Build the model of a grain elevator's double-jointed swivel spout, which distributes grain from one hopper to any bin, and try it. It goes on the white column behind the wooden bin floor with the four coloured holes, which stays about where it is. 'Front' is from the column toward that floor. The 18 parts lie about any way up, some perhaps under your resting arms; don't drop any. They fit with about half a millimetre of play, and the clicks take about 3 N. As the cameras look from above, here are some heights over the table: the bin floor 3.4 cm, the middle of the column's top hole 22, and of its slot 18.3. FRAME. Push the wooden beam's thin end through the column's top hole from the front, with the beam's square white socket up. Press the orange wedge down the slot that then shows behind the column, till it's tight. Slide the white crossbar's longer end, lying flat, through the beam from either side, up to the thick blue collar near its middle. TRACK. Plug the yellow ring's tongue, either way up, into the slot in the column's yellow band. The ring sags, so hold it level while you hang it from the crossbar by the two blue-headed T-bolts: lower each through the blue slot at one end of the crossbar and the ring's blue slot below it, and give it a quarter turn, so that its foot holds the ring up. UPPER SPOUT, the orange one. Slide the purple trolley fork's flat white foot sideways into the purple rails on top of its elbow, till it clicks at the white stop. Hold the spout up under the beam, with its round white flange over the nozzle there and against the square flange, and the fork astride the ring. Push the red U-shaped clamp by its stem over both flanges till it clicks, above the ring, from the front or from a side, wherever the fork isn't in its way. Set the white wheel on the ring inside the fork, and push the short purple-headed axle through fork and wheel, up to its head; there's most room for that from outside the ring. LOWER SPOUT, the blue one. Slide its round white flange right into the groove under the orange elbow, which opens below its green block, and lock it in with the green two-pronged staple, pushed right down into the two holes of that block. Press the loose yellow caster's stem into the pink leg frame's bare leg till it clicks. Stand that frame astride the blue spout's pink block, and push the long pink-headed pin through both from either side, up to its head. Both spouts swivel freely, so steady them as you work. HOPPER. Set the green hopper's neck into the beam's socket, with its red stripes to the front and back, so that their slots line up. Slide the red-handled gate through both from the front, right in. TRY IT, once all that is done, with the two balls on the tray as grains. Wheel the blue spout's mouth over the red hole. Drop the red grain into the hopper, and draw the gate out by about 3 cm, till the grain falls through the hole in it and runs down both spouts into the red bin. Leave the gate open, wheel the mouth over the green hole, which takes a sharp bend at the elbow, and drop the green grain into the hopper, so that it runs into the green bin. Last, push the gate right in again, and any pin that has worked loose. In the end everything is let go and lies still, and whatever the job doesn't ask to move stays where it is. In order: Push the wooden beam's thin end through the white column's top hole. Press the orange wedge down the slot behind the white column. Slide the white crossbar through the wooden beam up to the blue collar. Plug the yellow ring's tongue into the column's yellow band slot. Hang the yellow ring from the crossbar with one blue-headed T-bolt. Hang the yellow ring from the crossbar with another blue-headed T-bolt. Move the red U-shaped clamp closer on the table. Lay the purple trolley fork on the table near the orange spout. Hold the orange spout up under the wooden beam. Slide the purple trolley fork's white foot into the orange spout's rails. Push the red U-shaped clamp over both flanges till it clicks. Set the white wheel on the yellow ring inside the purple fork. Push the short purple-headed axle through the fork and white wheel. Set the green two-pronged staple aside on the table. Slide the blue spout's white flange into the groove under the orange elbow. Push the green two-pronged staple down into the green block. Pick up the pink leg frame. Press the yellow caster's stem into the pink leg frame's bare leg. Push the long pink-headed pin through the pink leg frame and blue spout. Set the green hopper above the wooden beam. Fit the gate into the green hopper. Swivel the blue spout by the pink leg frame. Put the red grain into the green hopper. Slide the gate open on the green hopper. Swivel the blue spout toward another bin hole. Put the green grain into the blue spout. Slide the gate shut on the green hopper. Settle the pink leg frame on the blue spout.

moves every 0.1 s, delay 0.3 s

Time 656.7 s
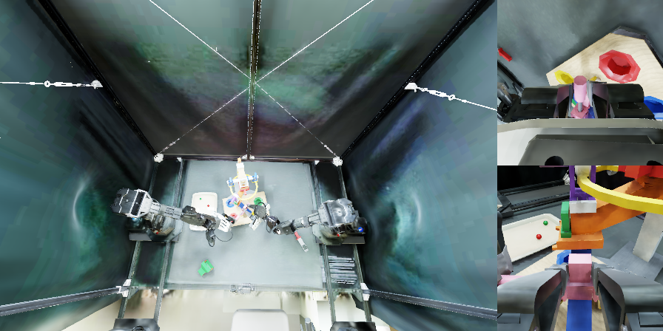C564 R502784322424532557441502420019 L488788308564575513568451445013

L502499504
L503499504
L503500504
L502500502
hold
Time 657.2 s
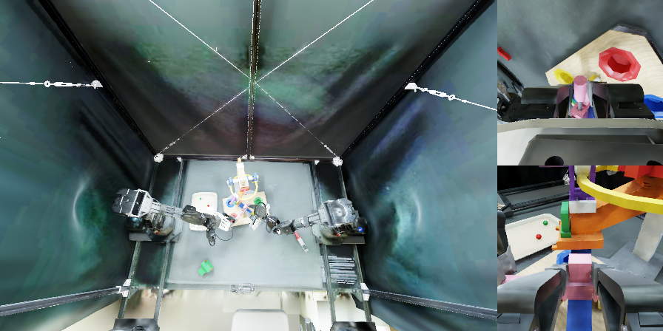C564 R502784322424532557440502420019 L488788309564575513568451445013

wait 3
L502500502
L503501503
L503501504
L503501505
L504501505
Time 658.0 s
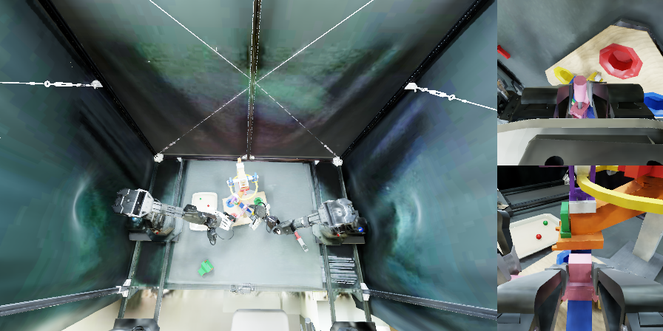C564 R502784322424532557440502420019 L489788311565575513568451445013

L504500505
L504500505
L504500504
L504500504
L503501503
